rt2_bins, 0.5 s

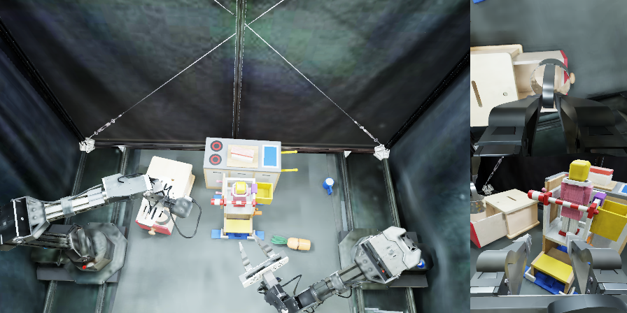R 14 -43 200, 85 48 -21, 49 -87 5, 40. L 109 238 198, 0 0 -100, -96 28 0, 11. Camera -214 14 1245, 44 -1 -90, 2 -100 2

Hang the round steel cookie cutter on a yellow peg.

0 101 120 113 120 147 167 100 98 77 122 129 128 114 255
